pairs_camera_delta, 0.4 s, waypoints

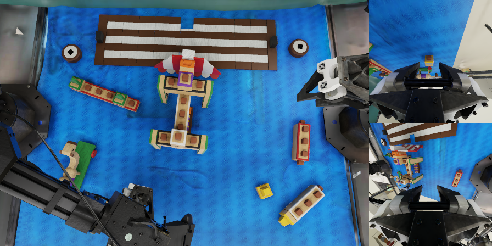R 237 -46 464, -45 17 88, 89 15 43, 45. L -146 209 592, -47 7 88, -25 95 -21, 56. Camera 678, 0 -20 -98

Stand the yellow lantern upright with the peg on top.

R: grip=+2 | L: position x=-20 y=-3 z=+19 rotation rx=+0.5 ry=-1.3 rz=+0.8 grip=+1
